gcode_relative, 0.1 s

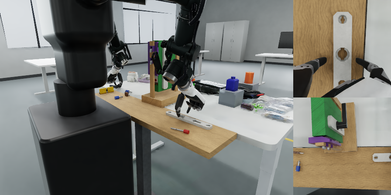R 344 -236 34, -6 26 -96, 99 13 -3, 55, tips -2 98 205, -4 173 214, -13 120 143, -34 125 145, -52 130 146. L 382 462 18, 30 0 -95, -18 98 -6, 39, tips 11 105 207, 12 165 212, 20 120 144, 41 126 145, 59 131 145. Camera -231 -769 348, 55 78 -30, 81 -58 -1

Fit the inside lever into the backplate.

T1 G91 G1 X0.0 Y0.0 Z0.0 A0.0 B0.0 C0.0 S59.9
T2 G91 G1 X0.3 Y0.3 Z0.0 A0.0 B0.0 C0.0 S44.8
